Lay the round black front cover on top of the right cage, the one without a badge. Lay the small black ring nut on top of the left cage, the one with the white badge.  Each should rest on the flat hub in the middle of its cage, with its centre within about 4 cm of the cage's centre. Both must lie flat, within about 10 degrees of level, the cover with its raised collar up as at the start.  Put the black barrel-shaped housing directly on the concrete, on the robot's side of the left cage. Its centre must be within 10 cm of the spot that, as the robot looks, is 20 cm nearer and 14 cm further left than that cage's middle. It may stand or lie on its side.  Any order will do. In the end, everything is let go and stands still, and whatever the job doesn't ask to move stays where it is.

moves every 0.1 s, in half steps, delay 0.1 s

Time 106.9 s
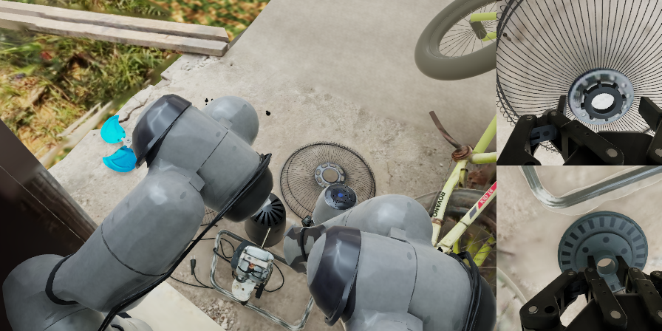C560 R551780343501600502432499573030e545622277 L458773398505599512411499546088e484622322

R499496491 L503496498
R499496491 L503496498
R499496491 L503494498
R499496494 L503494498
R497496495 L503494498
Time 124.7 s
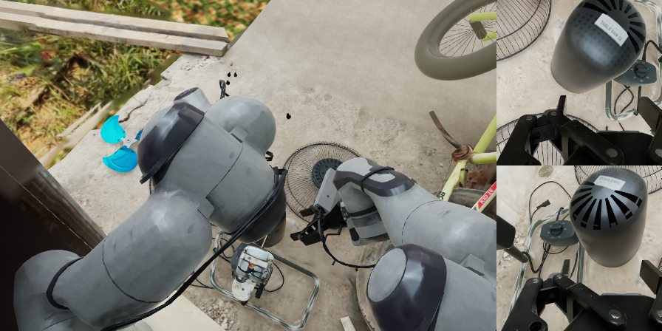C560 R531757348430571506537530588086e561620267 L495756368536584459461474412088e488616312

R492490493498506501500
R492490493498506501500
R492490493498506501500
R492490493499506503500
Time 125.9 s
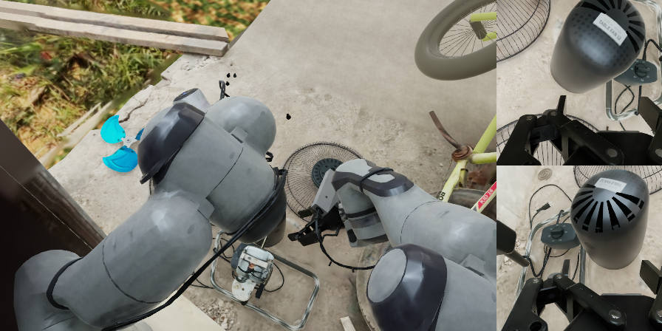C560 R530756347429570507539531587086e561619267 L495757367536584460460475412088e488616312

R502492496 L501496502
R495520499 L503524498
R487548501 L504552495
R485548502 L504552495
R477560509 L508566491
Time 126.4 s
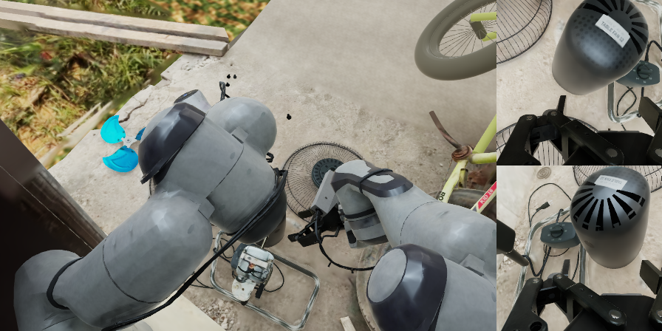C560 R530758347430571507540531586086e561620267 L496758367537584460460476412088e489616312

R473562518 L511568491
R478548522 L511558496
R474536531 L519544496
R473522537 L523532496
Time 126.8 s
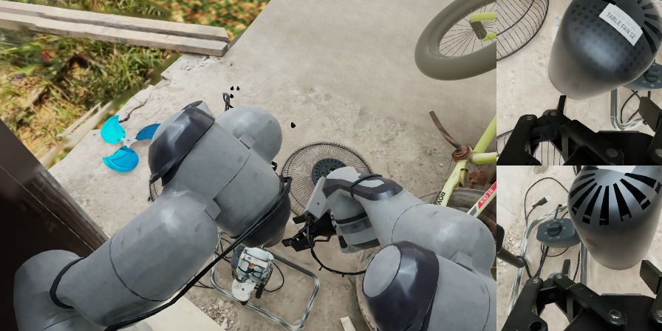C560 R526765346430571506540532586086e561624269 L498765364537584460460476412088e491620312

R480514533 L519522501
R479510531 L520516498
R482510529 L520514498
R481510527 L522514494
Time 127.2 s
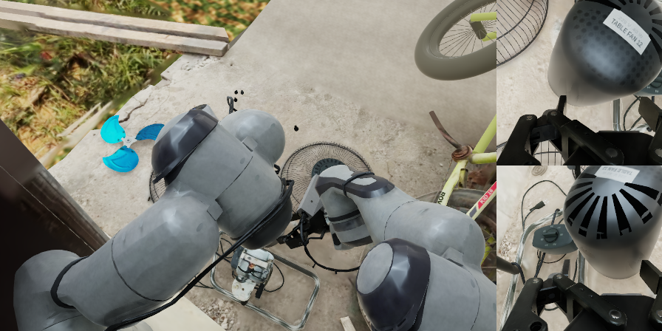C560 R523766349430571506540531586086e559626271 L501766363537584460460476412088e491621312

R485512525 L520512495
R485510525 L519512493
R484508523 L518510494
R480506525 L520508491
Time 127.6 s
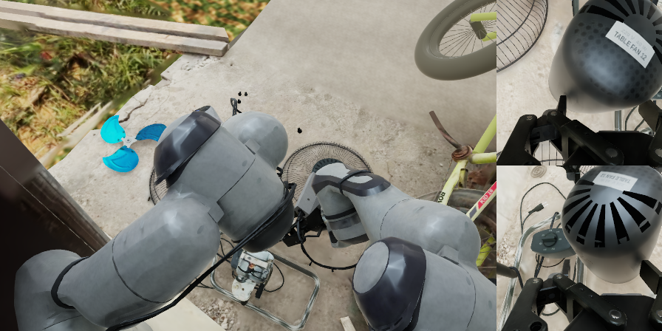C560 R521765350430571507539531587086e558626272 L503767362537584460459477412088e492621311

R479506524 L520508491
R483508522 L518508492
R485508518 L516508491495496503500
R486508515 L516508491495496503500
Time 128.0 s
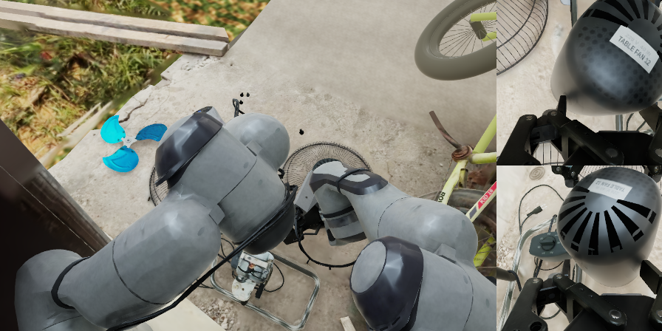C560 R520765351430571507540530587086e558626272 L503767362537584461458477412088e492621311

R486508515 L516508491495496503500
R486508515 L516506491495496503500
R486508515 L516508491495496503500
R486508515 L514506492
R486508512 L514506492
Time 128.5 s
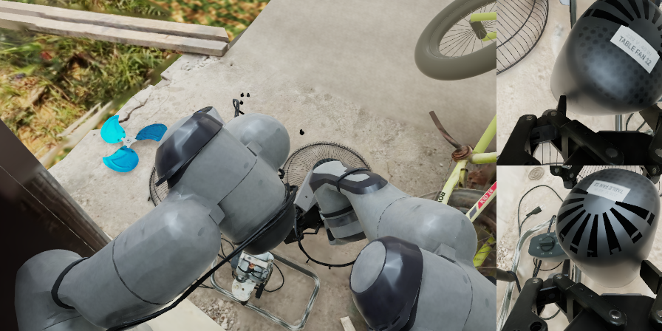C560 R520765352430571508540530586086e558626272 L504767362537584461459477412088e492621311

R486508508 L514506492
R486508508 L514506492
R486508508 L514506492
R486508508 L514506492
R486508508 L514506492
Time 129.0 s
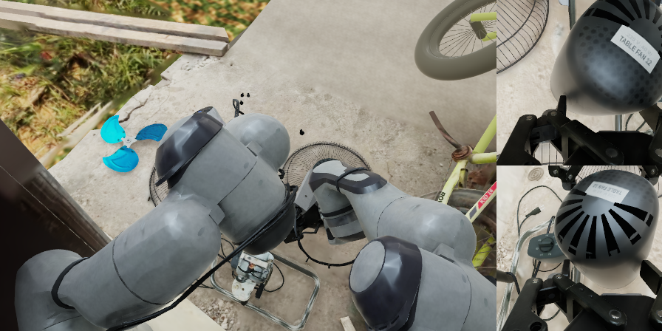C560 R520765352430571508540530586086e558626272 L504767362537584461460476412088e492621311

R486508508 L514506492
R486508508 L514506492
R486508508 L514506492
R486508508 L514506492
R486508508 L514506492
R484504509 L516502491
R483502510 L520500491
R483486507 L518484487
R481470504 L518468483
R480448502 L518446483
R482426501 L517424481
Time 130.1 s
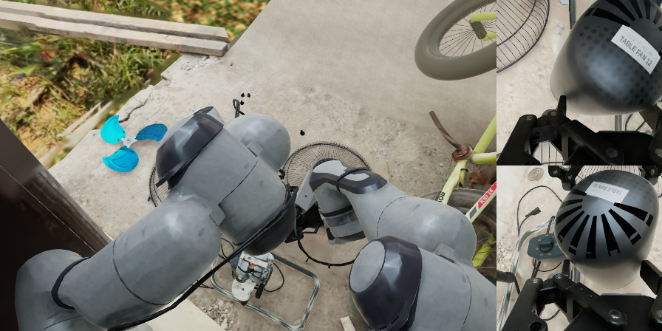C560 R520764353430571508540530587086e557625272 L504766363536585461461476411088e492620310

R476402507 L514400488
R471384510500502507500 L508382491495504499500
R462374527502504511500 L502372508495506499500
R456370539504508514500 L496370521495508499500
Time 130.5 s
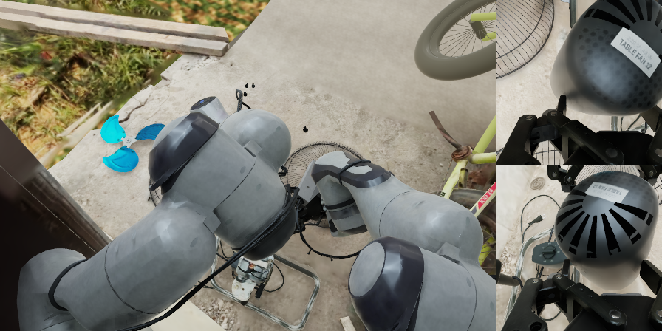C560 R520755355430571509541529587086e556620270 L504757365534586463461477411088e491615307

R448388553506510518500 L488388535493508500500
R441408562506510522500 L482410545493510500500
R444432558505510520500 L485434539493510500500
R436452565506510522500 L479456547493510500500
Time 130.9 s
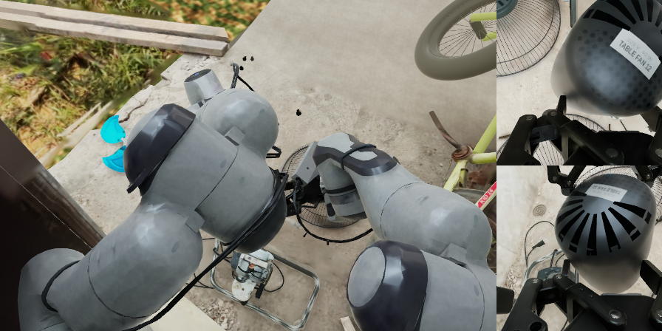C560 R516741363427567515543529585086e554615268 L500743373532587464459478411088e487608306

R427464574507510524500 L469472555492510502500
R426476573507508524500 L468480553492510502500
R414484575509508523500 L457490557493510504500
R405492576509508523500 L448496558496512505500
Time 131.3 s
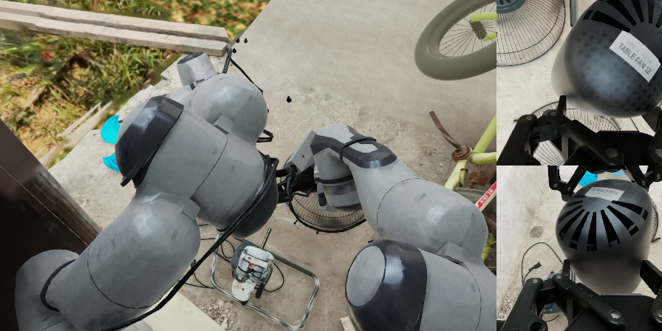C560 R510736371423561521546530584086e554617269 L494739381531588463457478412088e484609311

R408494569509508520500 L448500551496512505500
R400494563508506518500 L441500546495512503500
R393492559510506517500 L434498541495512503500
R398490552509504516500 L438496533494512501500
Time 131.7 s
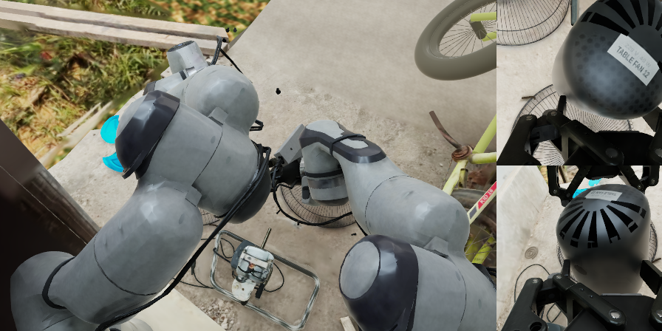C560 R500737379420554526548531582086e553622273 L485740389527589463457477413088e482613316

R392488544511504515500 L433496527496512500500
R387488540511504515500 L427496522496512500500
R395486533510502513500 L435496515496512500500
R389486527510502513500 L429496509493512500500
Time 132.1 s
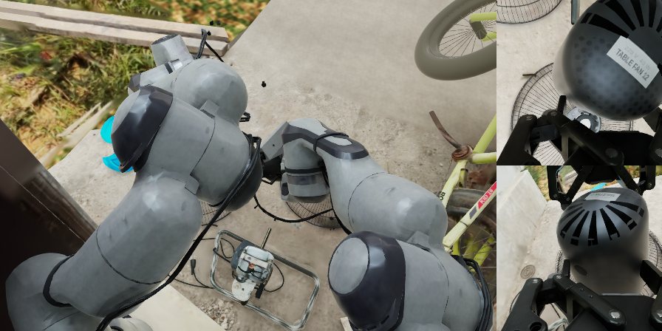C560 R488737385419550531550532581086e550626276 L473740395525590464455477413088e479615321

R384486523510500513500 L424494505493512500500
R391486519509500511500 L431494501493512500500
R386486515509500511500 L426496496493510500500
R383486510510500510500 L423496491495510499500
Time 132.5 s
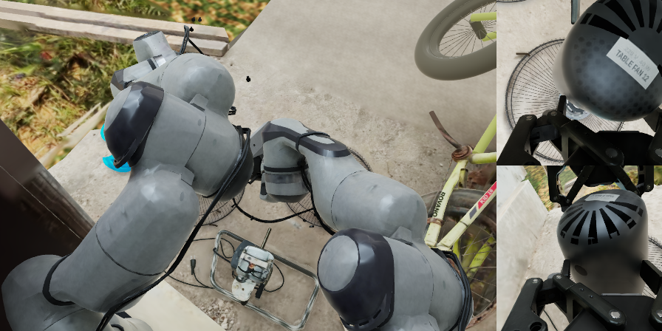C560 R474737387418546534551532580086e547630279 L459740397523590464454477414088e476617325

R391486508509498508500 L431496489492510498500
R386486503509498508500 L425496483492510498500
R383484498509496508500 L422496478492510498500
R390484497509496508500 L430494478494510497500
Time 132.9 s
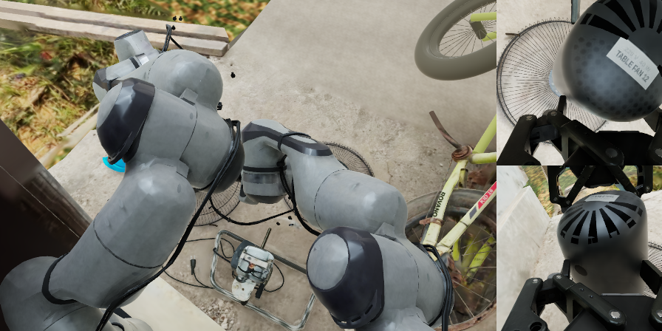C560 R463737387418544536552532579086e543632281 L448740397522590463453477415088e473617327

R388484493508496507500 L425494474494508497500
R383484489508496507500 L422494469494508497500
R392484489508496507500 L431494468494508497500
R387484485508496507500 L426496464494508497500
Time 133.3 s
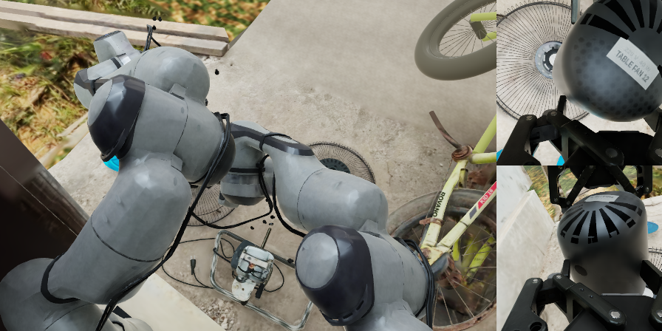C560 R450737385418543537552532579086e540634283 L436740396522591463453477415088e469618330

R384486484508496507500 L423496463494508497500
R393486486508496507500 L431496464494508497500
R388486482508494507500 L427496461494508497500
R387486480508494507500 L424496461494508497500
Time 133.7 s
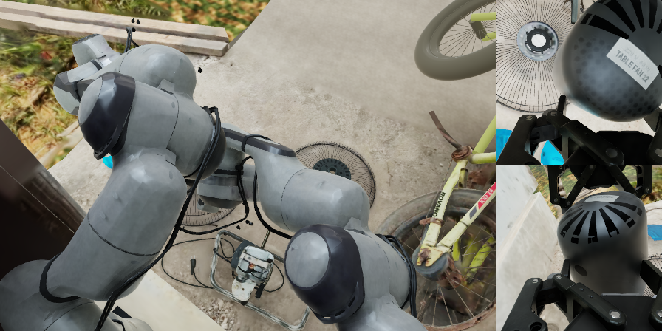C560 R438736382418543537552533579086e535636284 L424740392521590463452477415088e466618332

R395486482508496507500 L433496460494508497500
R390488478510496506500 L429498458494506497500
R387492477509496504500 L426502455494506497500
R396492480507496505500 L434502457494506497500
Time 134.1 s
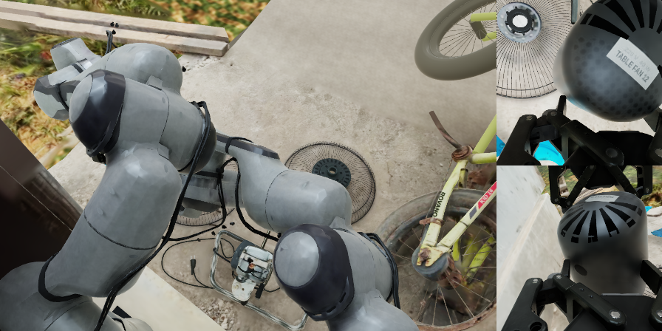C560 R426737378417542538552532579086e531639286 L412740389521590463452476415088e462618334

R398512480507496505500 L438522460495506496500
R403530480507496505500 L442540460495506496500
R418534485508496507500 L455544466495508496500
R427548489508496507500 L466560469495506496500
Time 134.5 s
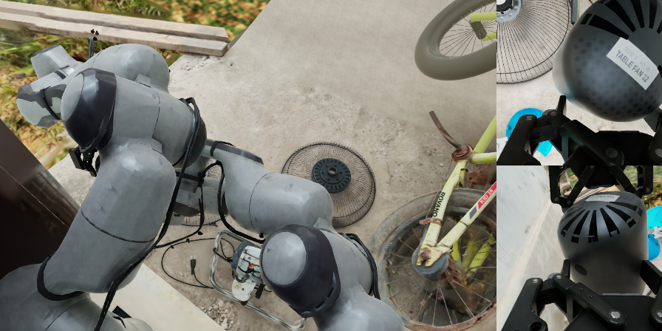C560 R414741374417542537552532579086e526645287 L399744384520591463452476416088e458621337

R437556495507498505500 L478566474494506494500
R453542502507498505500 L492554482495506491500
R457540506509498504500 L498554485497506490500
R464534509509498504500 L503550489497504490500
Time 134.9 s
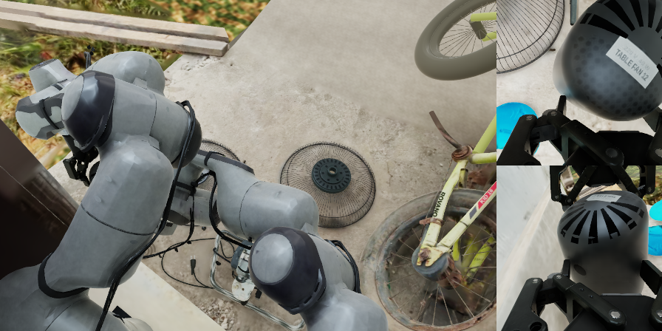C560 R409749371417542536551533579086e522652288 L395752382518591462452474416088e456625340

R467526510509498504500 L506542490497504490500
R469524511509498504500 L507540489497504490500
R471520510509498504500e463516500 L508536491497502490500
R472516512509498504500e462510499 L510534490497502490500
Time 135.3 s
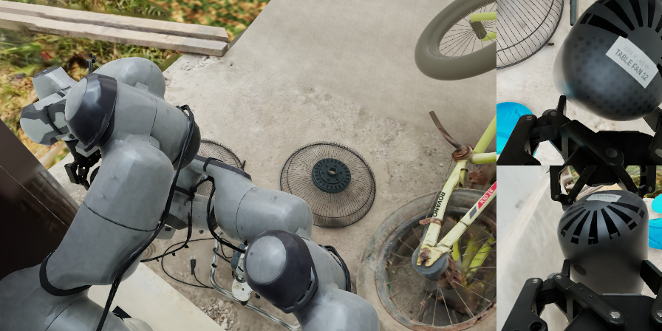C560 R408755371417542537551534579086e520657288 L393758381517591461451474417088e455629341

R474512511509496504500 L510528490498502489500
R474506511510496501500 L512526489497502488500
R475504510508496502500 L512522489496502489500
R475504510508498502500 L514522488496502489500
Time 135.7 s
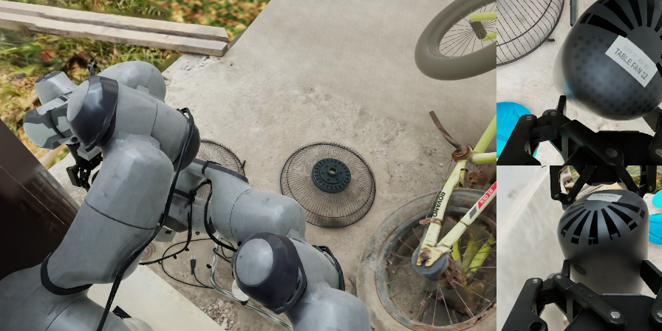C560 R407759371417542537551533579086e517658288 L393761382517591462451474417088e454632343

R476504511507498505500 L514524488497502490500
R476500511507498505500e474504499 L514520488497502490500
R476496511507498505500e474500499 L514514488497502490500
R476490511509496504500 L514510488497502490500
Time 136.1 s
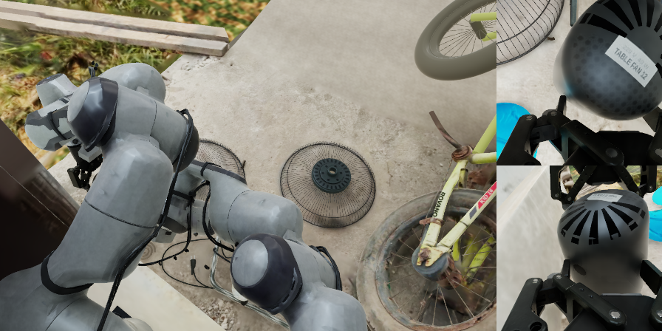C560 R407761371417541537552533579086e516659288 L393764382517591461451474417088e454633343

R478486510509496504500 L514506488496502489500
R478482510508496502500 L515506487496500489500
R480480509508496502500 L515504487496500489500
R480480509508496502500 L515506487496500489500
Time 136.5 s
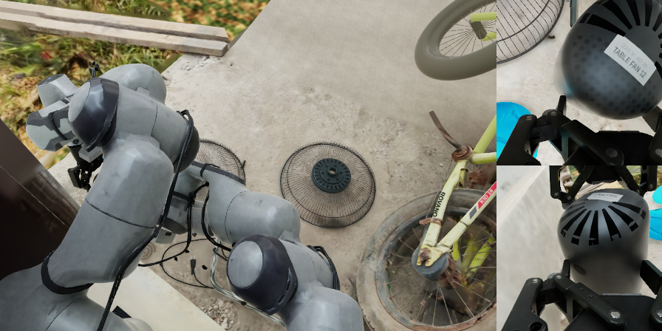C560 R407762371417541537552533579086e515659288 L393764382517591462451474417088e454633343

R480480509508496502500 L515506487496500489500
R480480509508496502500 L517506486496500489500
R480480509508496502500 L517506486496500489500
R480480509508496502500 L516504484496500489500
R480480509508496502500 L516504484496500489500
R480480509508496502500 L516504484496500489500
R480486509508496502500 L516510484496500489500
R480492509508496502500 L516516484496500489500
R480498509508496502500 L516522484496500489500
R480502509508496502500 L514526485496502489500
R485498506509496504500 L508522491496502489500
R493498504506496503500 L502520496496502489500
R501498502506498503500e491488501 L498520501497502490500
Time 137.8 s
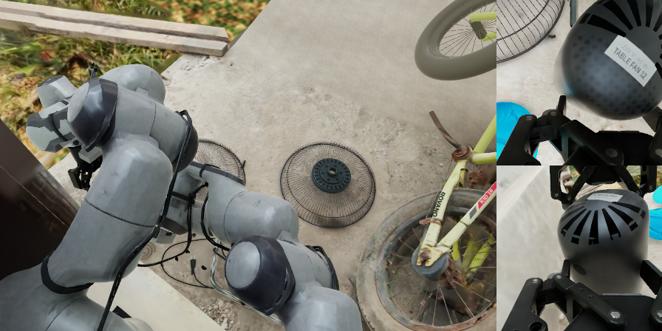C560 R407763371417541537551533579086e514659288 L393765382518591462452474416088e453634344

R506498499506498503500e496484500 L492518507497502490500
R516498495507496500500 L482518517498504492500
R524498493508496498500 L470514529498504492500
R544490488507496496500 L454490536497502495500
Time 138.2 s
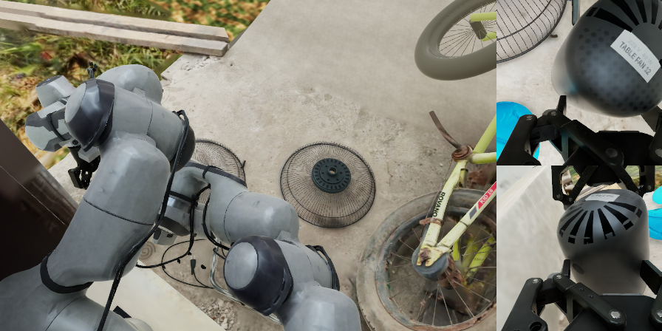C560 R407763371416538538551534579086e515659288 L393766384520590462451475417088e451635345

R564486484505496497500 L441468539497502495500
R589474483499498491500 L439444531
R606462483496502486500 L441428518495502499500
R610454482492502482500 L447424508491504501500
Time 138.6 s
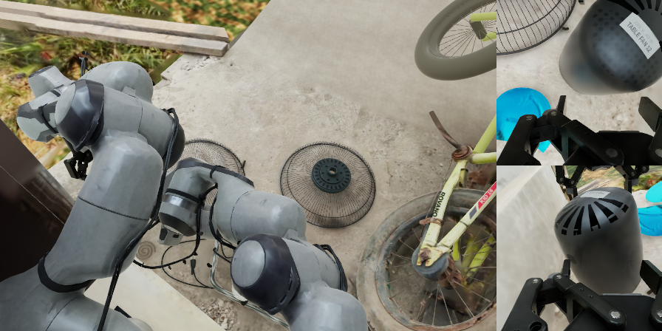C560 R413763371417540539553534578086e518657288 L389762390522590464451478416088e447636346

R611448480490504478500 L460442495492504502500
R609444476487504478500 L470462488492504502500
R604446477487504478500e533384481 L476478482491502501500
R606448476485504479500e527384475 L478484478491502501500
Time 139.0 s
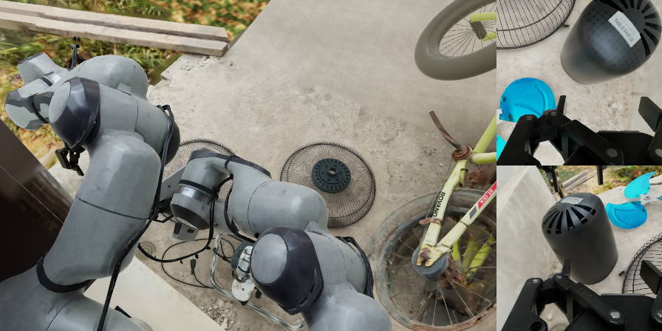C560 R428756372423549540559533573086e526645287 L386755393522591464450478416088e445635346

R607450477485506479500 L475486477491502501500
R605454478487504478500 L474486478492502502500
R585464479490502483500 L474486478492502502500
R574470480493500483500 L474486478492502502500
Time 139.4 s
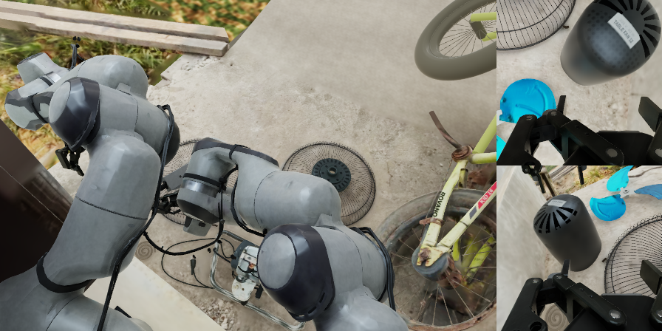C560 R440750372429557540566534568086e528634285 L386755393522590464450478416088e445635346

R567476480494498485500 L474486478492502502500
R563480482494498485500 L474486478492502502500
R557480483495498487500 L478488483494500501500
R552480486496498489500 L487490489
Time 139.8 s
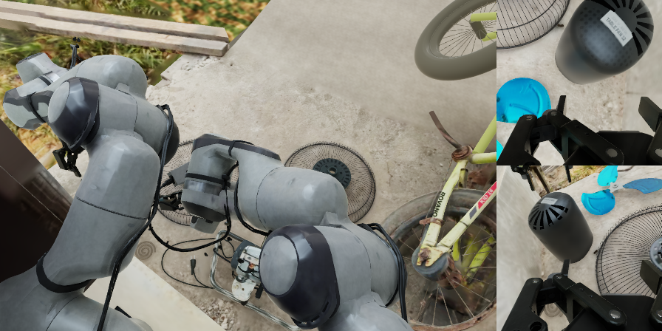C560 R446747371432562540568533565086e529628283 L384755391521590461450476417088e445635346

R548480486496498489500 L495492496
R546482487497498490500 L500494500
R543484487498496489500 L503496501
R541484488498496489500 L503496501
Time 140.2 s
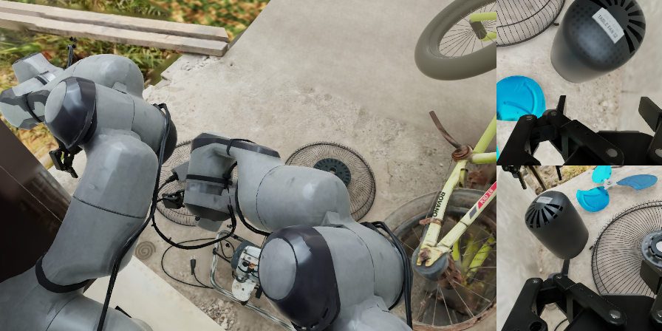C560 R449746371434564539570533563086e529624282 L383754390521590461450475417088e444634346

R541486488498496489500 L501496502
R535488489499496491500 L501496502
R531488489500496493500
R525490490500496493500
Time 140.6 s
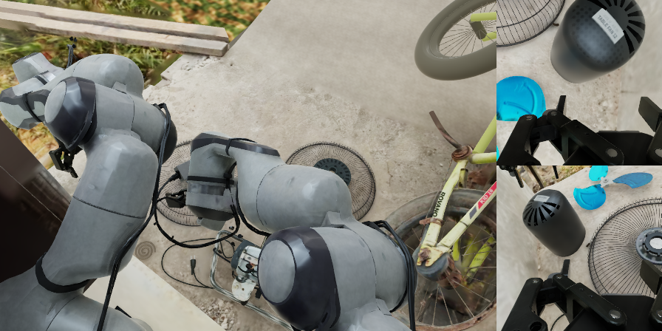C560 R452745371435566539571533563086e529622281 L383754390521589461450475417088e444634346

R524492489500496493500
R523492491500496493500
R523492491500496493500
R523492491501496495500
R523492491501496495500
R523492491501494495500
R523492491501496495500
R523492491501496495500
R521492492501496495500
R521492492501496495500
R521492492501496495500
R522492494501496495500
R522492494501496495500
R521492492501496495500
R518492492500496496500
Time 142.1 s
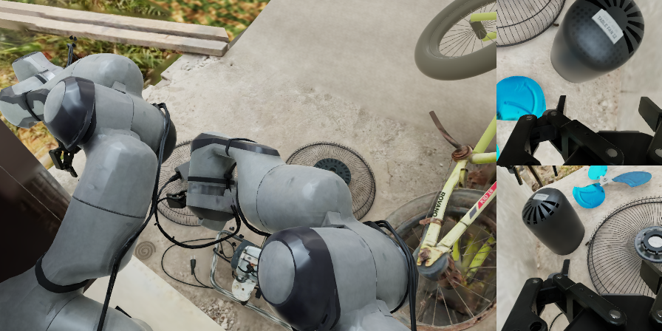C560 R452745370436566539571532563086e528622281 L383754391521589460450475417088e444634346

R517492493500496496500
R517494493
R515494494
R515494494
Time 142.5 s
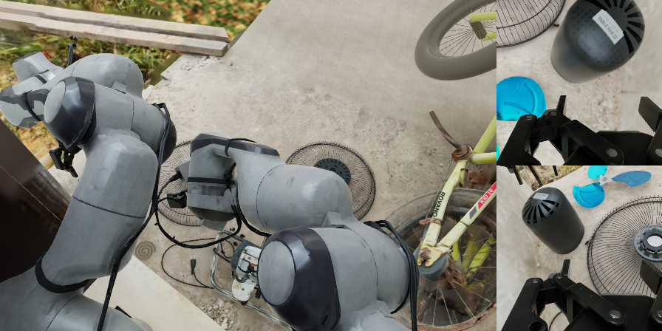C560 R453744370436567538571532563086e528621280 L383754391521589460450475417088e444634346

R513494495
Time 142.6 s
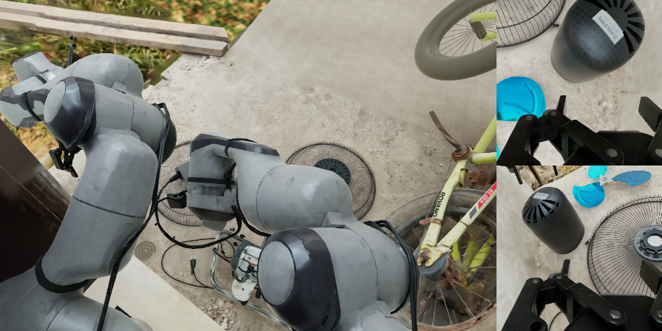C560 R453745370436567538571532563086e528621280 L383754391521589460450475417088e444634346

done
